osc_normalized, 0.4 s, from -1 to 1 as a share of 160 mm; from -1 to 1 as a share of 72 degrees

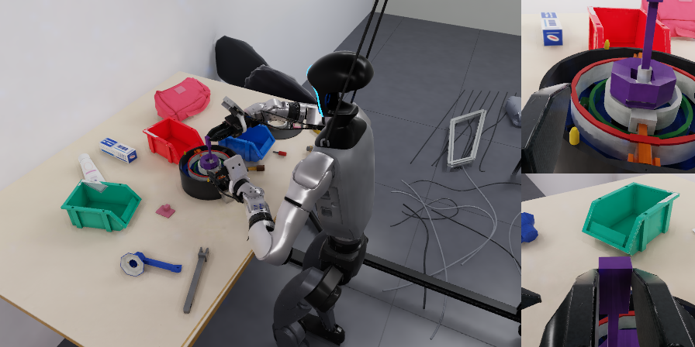R 366 36 178, 40 91 -13, 91 -41 -4, 15. L 311 79 117, 94 -34 -1, -34 -94 5, 63. Camera -285 827 881, 40 -66 -64, -85 -52 0

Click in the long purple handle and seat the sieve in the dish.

[0.004, -0.048, -0.033, -0.007, 0.005, 0.001, 1.00, 0.000, 0.002, 0.003, 0.000, 0.000, 0.000, -0.55]
